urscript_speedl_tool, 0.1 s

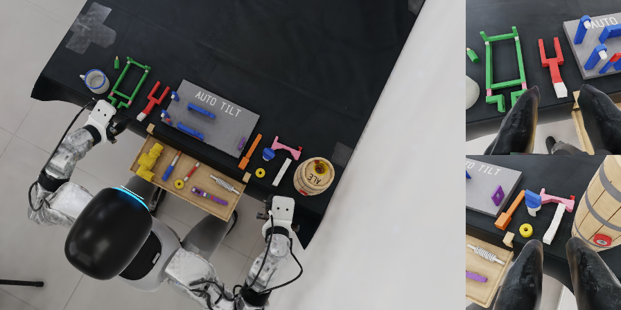R 114 1081 94, 10 62 78, 99 0 -12, 21. L -284 1112 318, 50 60 62, 79 -2 -62, 34. Camera 1220, 0 98 19, 100 0 0

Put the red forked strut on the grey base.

speedl(in_tool([0.001, -0.016, 0.005, 0.02, 0.03, 0.07]), a=5) # right
rq_move(190) # right
speedl(in_tool([-0.031, 0.007, 0.053, 0.14, -0.14, -0.06]), a=5) # left
rq_move(142) # left
